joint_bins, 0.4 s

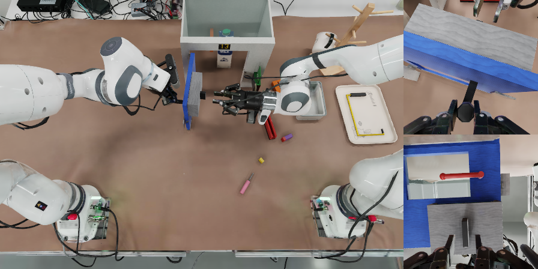R joints -30 42 64 -136 116 133 1, 382 -28 210, 12 99 -1, -99 12 1, 30. L joints -29 -5 -14 -141 -31 152 58, 381 141 210, 8 -38 -92, -97 -23 2, 23. Camera -89 21 1043, 35 1 -94, 0 -100 -1

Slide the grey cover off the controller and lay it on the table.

143 132 125 139 136 133 124 90 128 128 128 128 128 128 128 0
